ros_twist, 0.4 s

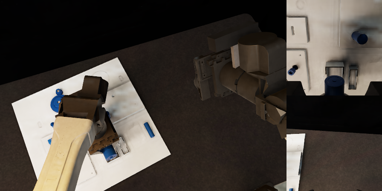R 333 -248 220, 74 0 -67, 0 -100 1, 73. L 305 56 74, 5 0 -100, 7 -100 1, 30. Camera 162 16 756, 34 -16 -93, -40 -92 1

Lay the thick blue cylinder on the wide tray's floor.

right_twist: {linear: {x: 0.000, y: 0.000, z: 0.000}, angular: {x: 0.00, y: 0.00, z: 0.00}}
right_gripper: {position: 0.073}
left_twist: {linear: {x: 0.000, y: 0.001, z: -0.009}, angular: {x: 0.00, y: 0.01, z: 0.00}}
left_gripper: {position: 0.000}
